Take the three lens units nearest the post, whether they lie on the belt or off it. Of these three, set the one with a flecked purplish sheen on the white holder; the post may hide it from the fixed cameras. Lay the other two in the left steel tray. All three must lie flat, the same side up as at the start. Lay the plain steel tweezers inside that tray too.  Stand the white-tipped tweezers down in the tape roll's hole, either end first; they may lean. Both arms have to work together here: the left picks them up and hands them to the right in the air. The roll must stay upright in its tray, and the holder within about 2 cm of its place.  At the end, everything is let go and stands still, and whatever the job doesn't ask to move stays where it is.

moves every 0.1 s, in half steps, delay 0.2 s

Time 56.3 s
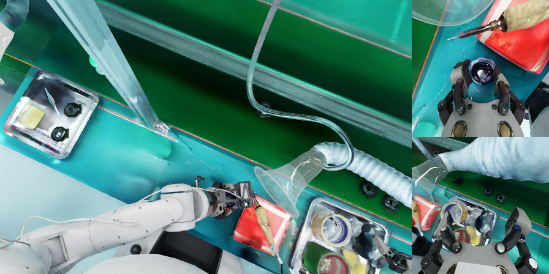C577 R616685231500561580600502499121e556665135 L518723252556582511511506401050e407670220

L500498500502502499519
L500498500500502500519
L500482500501502502517
L499464503
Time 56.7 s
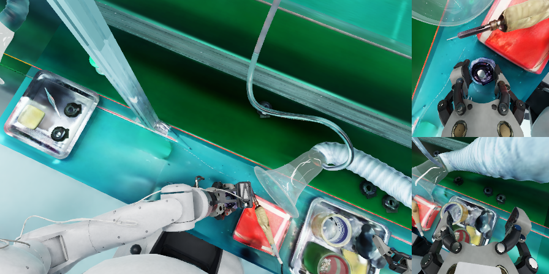C577 R616685231500561580600502499121e556665135 L518723252557582511510507401057e407670220

L489444505499506503500
L475436509498508505500
L449446523500510509500
L428462526500512511500
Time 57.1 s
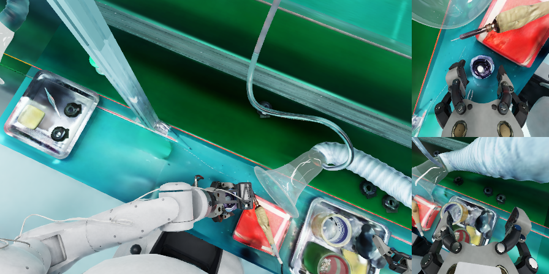C577 R616685231500561580600502499121e556665135 L516716251554584509507506400067e406670222

L401478534500514515500
L385484536499516518500
L384500539502516519500
L393512535501516517500e423448548
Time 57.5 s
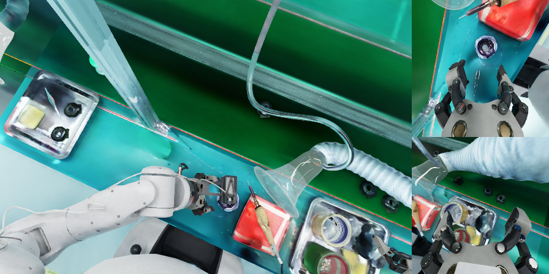C577 R616685231500561580600502499121e556665135 L497709256545589501494504400067e396665228

L415528525499512513500e438452543
L433534526501510513500
L462536513500508509500
L482532508500504504500
